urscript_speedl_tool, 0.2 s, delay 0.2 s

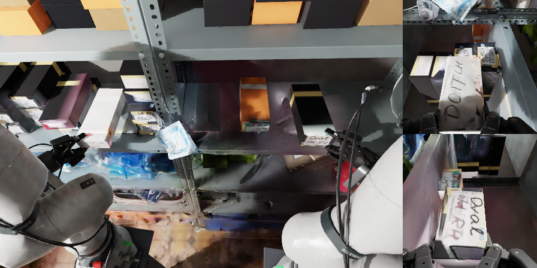R 396 707 487, -69 2 72, -1 -100 2, 62. L -449 693 490, 76 1 65, 0 100 -1, 52. Camera 796, -4 81 59, 100 5 0

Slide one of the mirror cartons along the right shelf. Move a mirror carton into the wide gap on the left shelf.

speedl(in_tool([-0.048, -0.041, -0.093, 0.01, 0.01, -0.01]), a=5) # right
rq_move(194) # right
speedl(in_tool([0.036, 0.078, 0.017, 0.00, -0.03, 0.00]), a=5) # left
rq_move(218) # left
